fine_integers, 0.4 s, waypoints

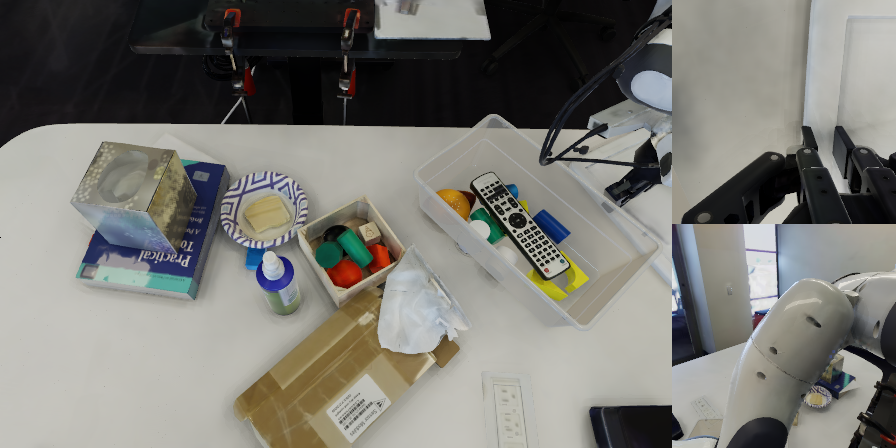R 436 564 19, 0 0 -100, -44 90 0, 19. Camera 810 64 687, -45 0 -89, 1 100 0
43568,56416,1911,7086,-30600,-52,1902

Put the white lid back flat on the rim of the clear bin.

44105,53231,14461,7370,-30497,56,23
